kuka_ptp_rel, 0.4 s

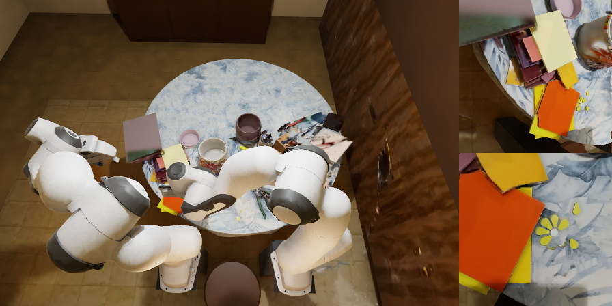R joints 23 16 40 -134 -18 145 121, 222 213 156, -1 0 -100, 1 -100 0, 24. L joints 5 -9 43 -131 -13 103 98, 313 526 306, 0 -47 -88, -2 -88 47, 78. Camera -106 29 1221, 46 1 -89, 2 -100 0

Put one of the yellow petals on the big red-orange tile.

R: PTP_REL {A1 -2.28, A2 1.17, A3 1.31, A4 -0.51, A5 -2.67, A6 0.76, A7 -19.04}
R: GRIP(24.3)
